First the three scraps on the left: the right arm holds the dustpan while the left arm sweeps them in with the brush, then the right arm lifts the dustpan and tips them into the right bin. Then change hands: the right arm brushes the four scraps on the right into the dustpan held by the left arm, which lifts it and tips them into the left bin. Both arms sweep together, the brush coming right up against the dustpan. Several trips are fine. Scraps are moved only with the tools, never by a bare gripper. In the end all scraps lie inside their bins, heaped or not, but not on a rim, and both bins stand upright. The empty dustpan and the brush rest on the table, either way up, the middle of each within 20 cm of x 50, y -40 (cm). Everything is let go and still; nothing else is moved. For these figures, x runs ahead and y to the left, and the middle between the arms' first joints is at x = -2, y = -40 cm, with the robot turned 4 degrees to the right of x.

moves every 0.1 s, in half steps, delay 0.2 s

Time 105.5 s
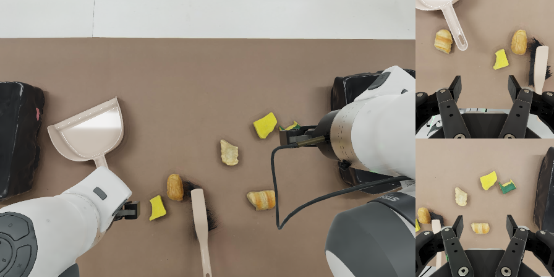C583 R549629267498599516599500511067e598578148 L453655230499600499600501504067e411577119

R447510512513490498500 L562540443504494496500
R458510509511492497500 L546530452506494497500
R456510508510492496500 L547532451506494497500
R455508509511492497500 L548532449506492497500
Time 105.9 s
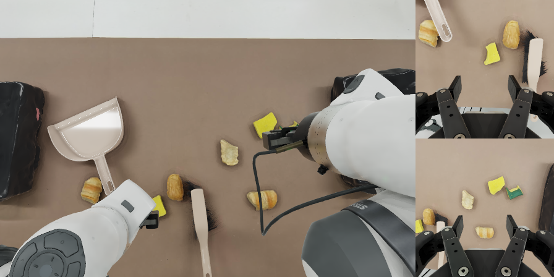C583 R542630268496598519599501516067e597579148 L462660224499600498600501505067e412577117

R445508511513490498500 L558538445506492497500
R458506509510492498500 L544528454504494498500
R456508508510492498500 L547530451504494498500
R454508511510492498500 L551532452504494498500
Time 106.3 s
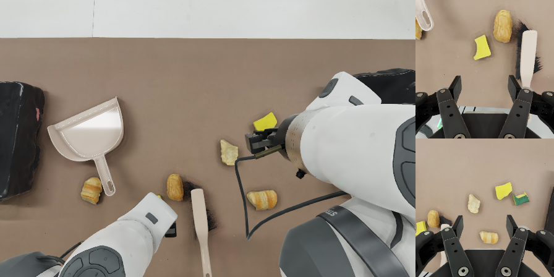C583 R535631268494597522598501521067e596579149 L469666219499600498600501506067e413577116

R444508513513490498500 L561540448504494496500
R456506511510492498500 L549532458504494496500
R454506511510492498500 L550536456503494497500
R451504514510490498500 L554538458503494497500
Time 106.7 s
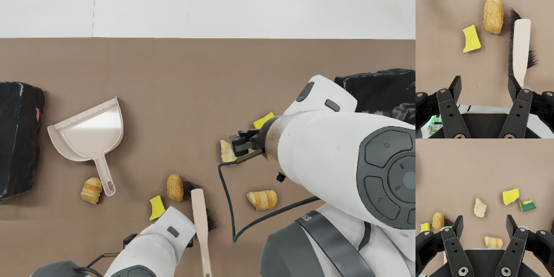C583 R527632269492596526596501526067e595580151 L478671212499600499600501507067e414577115

R441504515511488500500 L565546452501494496500
R454502514510490498500 L554538461500494497500
R449500515511490500500 L556544462498494496500
R448500517510490501500 L560546463498494496500
